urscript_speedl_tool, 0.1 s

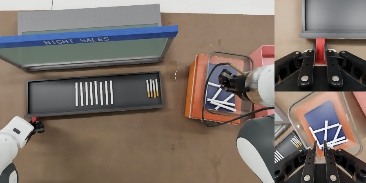R 284 620 108, -3 99 16, 82 11 -56, 19. L -383 833 2, -3 94 34, 100 0 9, 18. Camera 877, 2 99 15, 100 -2 0

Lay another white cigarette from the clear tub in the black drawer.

speedl(in_tool([0.002, 0.005, 0.003, -0.01, -0.03, 0.03]), a=5) # right
rq_move(200) # right
speedl(in_tool([0.000, 0.000, 0.000, 0.00, 0.00, 0.00]), a=5) # left
rq_move(255) # left
